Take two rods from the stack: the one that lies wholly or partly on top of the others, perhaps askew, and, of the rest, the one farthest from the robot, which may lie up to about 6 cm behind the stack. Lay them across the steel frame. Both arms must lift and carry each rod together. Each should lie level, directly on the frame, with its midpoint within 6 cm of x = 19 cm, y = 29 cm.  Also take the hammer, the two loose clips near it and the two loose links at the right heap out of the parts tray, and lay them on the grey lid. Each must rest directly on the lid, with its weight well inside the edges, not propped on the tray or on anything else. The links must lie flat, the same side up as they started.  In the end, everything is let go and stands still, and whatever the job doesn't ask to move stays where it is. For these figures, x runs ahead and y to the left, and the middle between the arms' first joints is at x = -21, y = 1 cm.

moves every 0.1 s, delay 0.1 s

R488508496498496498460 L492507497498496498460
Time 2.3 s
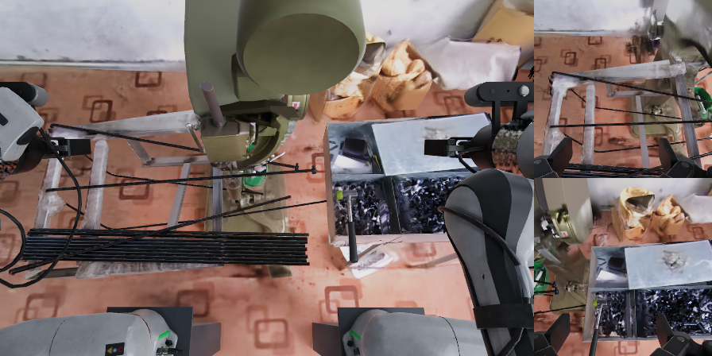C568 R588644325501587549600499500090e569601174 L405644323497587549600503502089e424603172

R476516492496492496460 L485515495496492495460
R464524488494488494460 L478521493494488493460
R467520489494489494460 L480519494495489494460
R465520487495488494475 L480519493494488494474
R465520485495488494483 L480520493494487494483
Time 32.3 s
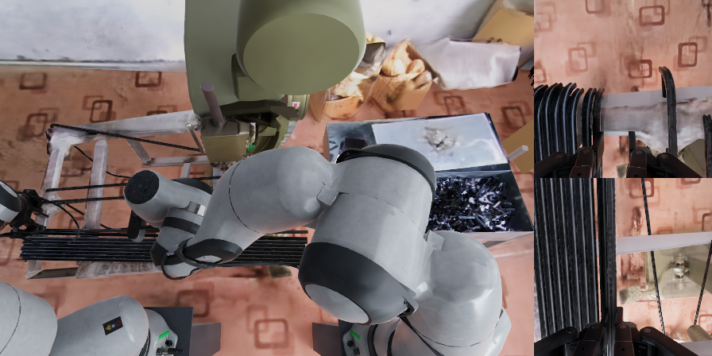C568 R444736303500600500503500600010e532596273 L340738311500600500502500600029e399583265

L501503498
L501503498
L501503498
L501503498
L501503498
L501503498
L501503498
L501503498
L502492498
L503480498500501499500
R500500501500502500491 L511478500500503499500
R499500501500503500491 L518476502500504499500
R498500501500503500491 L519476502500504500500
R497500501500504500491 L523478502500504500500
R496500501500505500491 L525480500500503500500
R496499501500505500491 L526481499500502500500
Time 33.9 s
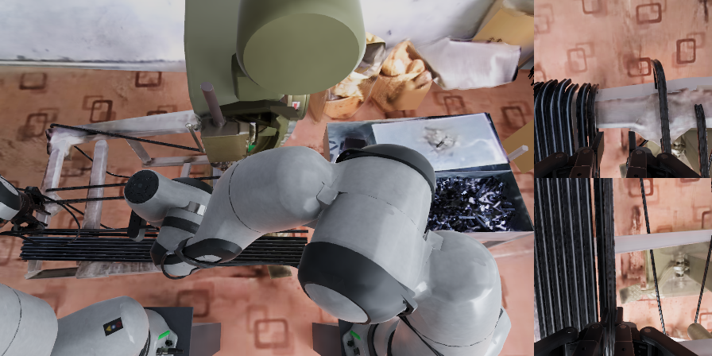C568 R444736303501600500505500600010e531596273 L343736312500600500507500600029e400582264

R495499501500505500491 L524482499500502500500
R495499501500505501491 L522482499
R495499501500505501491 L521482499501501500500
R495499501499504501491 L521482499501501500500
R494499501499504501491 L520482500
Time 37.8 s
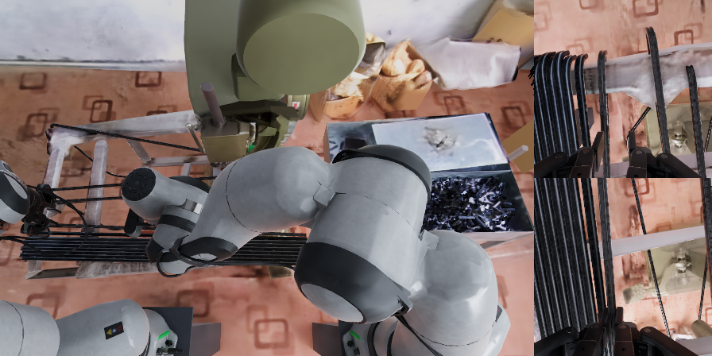C568 R443736304501600499511501599010e531597273 L351732312500600500510500600029e405579258

L500504491500497500500
L500504491
L499508494
L499510498
L498512500
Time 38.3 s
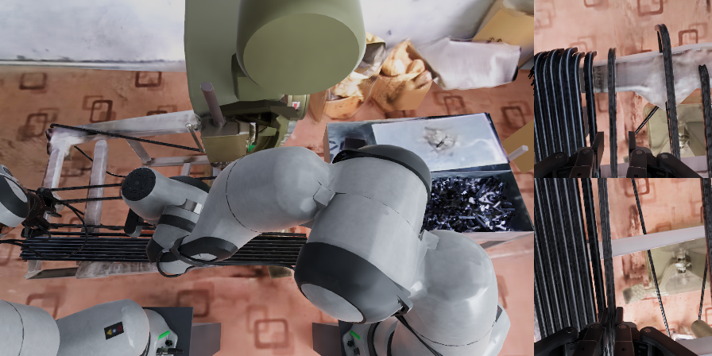C568 R443736304501600499511501599010e531597273 L352733310501600499508501600029e404579257

L498512501
L497515502
L497517503
L496519504
L496519504
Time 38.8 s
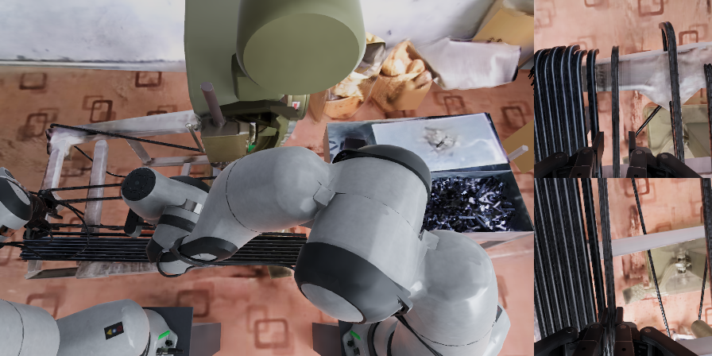C568 R443736304500600499511501599010e531597273 L352735309501600499506501600029e404579258

L496517504
L495515503
L495512504
L494511504
L494510504
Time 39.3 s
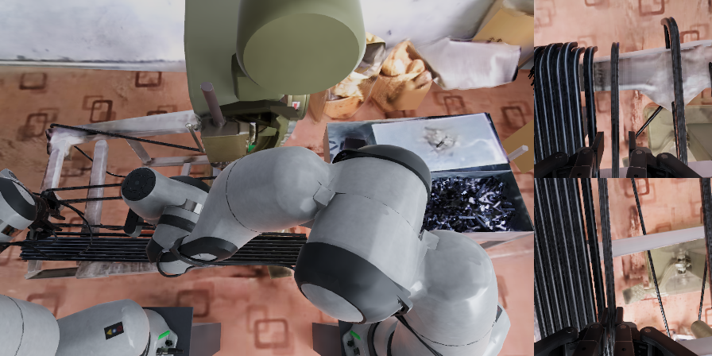C568 R442736304500600499511501599010e531597273 L353737309500600499506501600029e404580260

L494510504
L494510504
L494510504
L494510504
L494510503
L495508502
L496505502
L497502502
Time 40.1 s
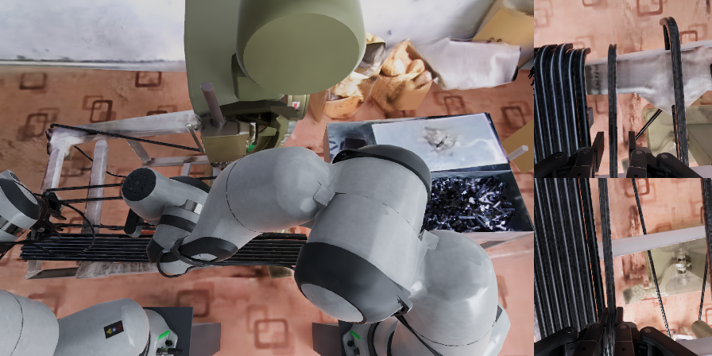C568 R443736304500600499511501599010e531597273 L352739309500600500507500600029e403581262

L497500502
L497499502
L498499502
L498499502
L498499502
L498499502
L498499502
L498499502
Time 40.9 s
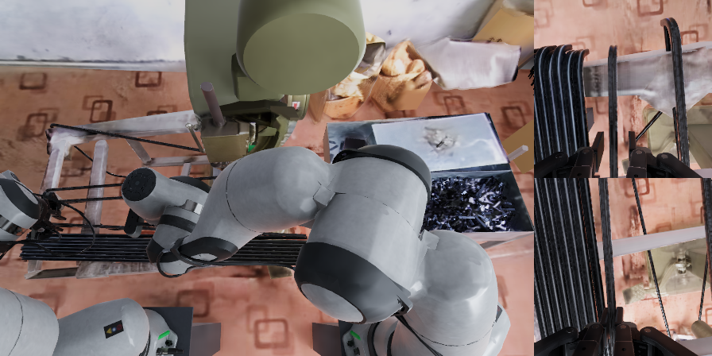C568 R443736304500600499511501599010e531597273 L352740309500600500507500600029e402581263

hold
hold
hold
hold
hold
L501500499500500500471
